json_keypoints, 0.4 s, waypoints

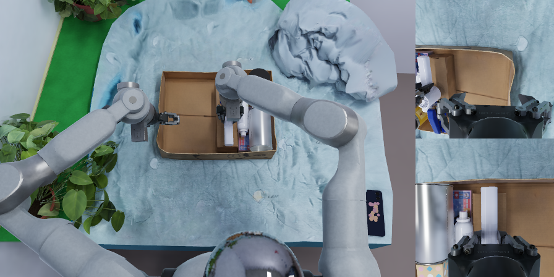R 580 -13 114, 4 0 -100, 0 100 0, 30. L 528 209 196, 25 -20 -95, 0 98 -21, 100. Camera 4 60 1302, 40 0 -92, 1 -100 0
{"right": {"points": [574.7, -13.4, 233.8, 579.9, -38.5, 113.9, 579.7, 11.7, 113.9]}, "left": {"points": [498.4, 233.0, 309.8, 528.5, 267.5, 183.6, 528.3, 149.7, 208.8]}}

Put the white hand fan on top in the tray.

{"right": {"points": [577.2, -13.1, 229.0, 582.3, -27.4, 109.1, 582.4, 1.3, 109.1]}, "left": {"points": [498.2, 233.0, 309.7, 528.4, 268.0, 183.5, 528.2, 149.4, 208.8]}}
